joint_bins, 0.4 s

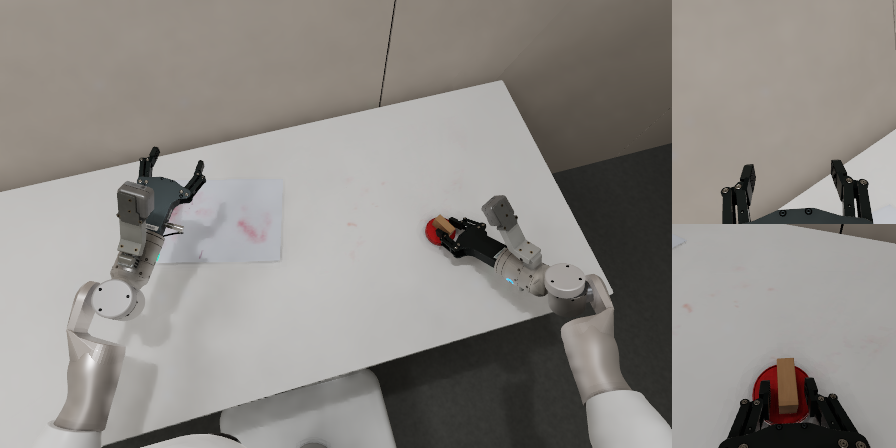R joints -20 47 7 -82 34 4 36, 422 -423 35, 78 37 -50, 43 -90 0, 33. L joints -14 22 26 -92 -13 1 -1, 602 65 211, 89 -46 7, -44 -87 -21, 72. Camera 148 -105 827, 39 -10 -91, -25 -97 0

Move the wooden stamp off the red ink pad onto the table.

128 128 128 128 128 128 129 12 128 128 128 128 128 128 128 255
